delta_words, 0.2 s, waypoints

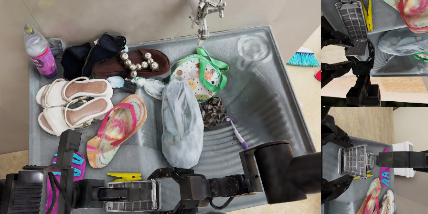R -28 743 30, -82 57 -5, -6 0 100, 80. L -48 646 26, 77 64 1, 64 -77 1, 42. Camera 769, 0 93 36, 100 0 0

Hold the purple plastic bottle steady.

R close 14 L left 2 away 1 tipaway 0 close 1
